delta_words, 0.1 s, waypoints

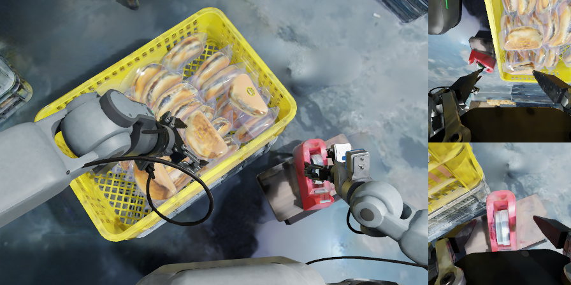R 302 978 197, -6 87 48, 99 0 13, 101. L -38 756 186, 44 89 13, -49 12 86, 96. Camera 1334, 0 97 24, 100 0 0

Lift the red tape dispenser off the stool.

R left 1 near 2 tipaway 0 L right 18 up 14 away 9 tipaway 4 cw 10 tipleft 3 open 2
